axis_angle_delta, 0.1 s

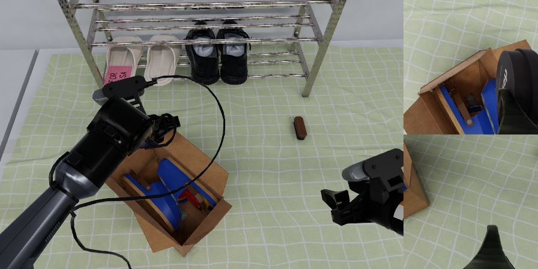R 220 -212 245, 60 28 -75, 35 -93 -6, 55. L 351 155 248, 49 4 -87, 23 -97 9, 23. Camera 6 50 777, 54 -2 -84, -3 -100 0

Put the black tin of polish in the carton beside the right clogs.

right position: 3.7 0.0 -0.3; rotation: -0.13 -0.62 -0.78 4.7; gripper: 5.3
left position: 0.4 0.8 -0.1; rotation: 0.51 -0.47 0.73 2.0; gripper: 0.0
